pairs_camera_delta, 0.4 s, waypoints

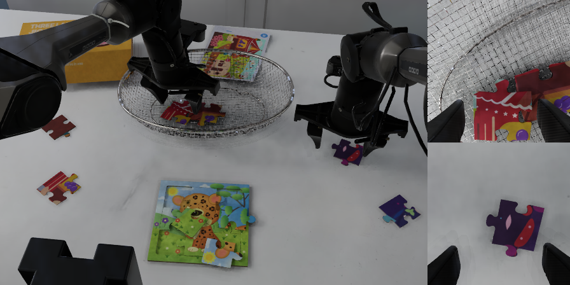R 212 2 778, 7 51 86, 97 17 -18, 71. L -61 -76 851, 11 54 84, 90 30 -31, 62. Camera 616, 0 -67 -74

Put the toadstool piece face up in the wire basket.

R: position x=+15 y=-14 z=+9 rotation rx=-3.4 ry=+2.7 rz=+7.1 grip=+1 | L: position x=-4 y=-4 z=+1 rotation rx=+0.7 ry=-0.5 rz=-0.5 grip=+1
